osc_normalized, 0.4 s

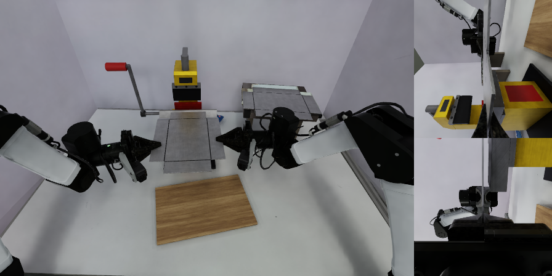R 377 -33 176, -3 100 0, 0 0 -100, 2. L 347 150 176, 30 -96 -1, 0 1 -100, 2. Camera -85 3 589, 75 0 -66, 1 -100 1

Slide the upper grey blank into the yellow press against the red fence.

[0.177, 0.020, -0.022, 0.000, 0.004, 0.005, 1.00, 0.180, 0.016, -0.019, -0.010, -0.002, 0.001, 1.00]
